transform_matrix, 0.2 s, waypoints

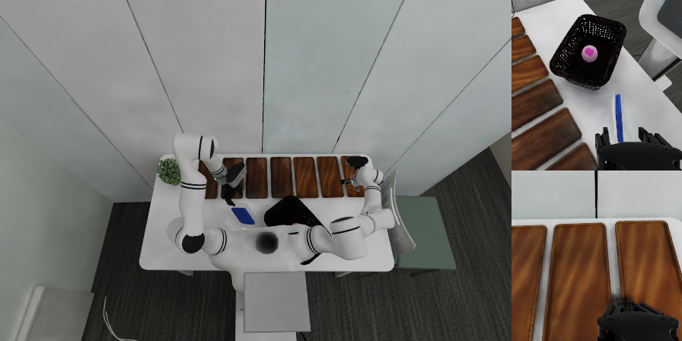R 400 -444 21, 35 0 -94, -1 -100 -1, 6. L 248 120 209, -24 -29 -93, -84 54 4, 49. Camera -186 23 1305, 46 1 -89, -1 -100 -2
right matrix: 0.937 -0.006 0.348 0.400 -0.008 -1.000 0.005 -0.444 0.348 -0.007 -0.937 0.021; gripper: 0.006
left matrix: -0.491 -0.839 -0.236 0.248 -0.787 0.543 -0.293 0.120 0.374 0.042 -0.927 0.209; gripper: 0.049

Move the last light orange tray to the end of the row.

right matrix: 0.937 0.003 0.348 0.399 0.001 -1.000 0.008 -0.444 0.348 -0.007 -0.937 0.019; gripper: 0.021
left matrix: -0.467 -0.819 -0.333 0.246 -0.805 0.550 -0.224 0.113 0.367 0.164 -0.916 0.193; gripper: 0.050
